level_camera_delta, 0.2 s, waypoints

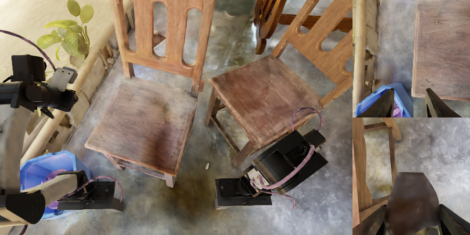R 487 845 286, 42 86 29, 39 12 -91, 49. L -364 587 393, 4 85 53, 95 12 -27, 30. Camera 1367, 0 88 47, 100 0 0

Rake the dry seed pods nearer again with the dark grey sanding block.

R511460531513489472458 L500500500500500500499
